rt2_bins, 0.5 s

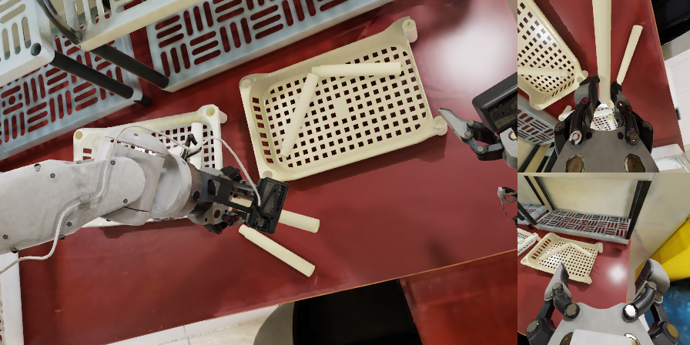R 357 -355 201, 93 24 -28, 26 -97 2, 120. L 308 8 102, -13 -23 -97, -86 52 0, 18. Camera 169 -267 857, 23 30 -93, -22 -91 -35

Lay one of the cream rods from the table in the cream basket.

0 128 128 128 128 128 128 0 161 81 128 128 128 155 255
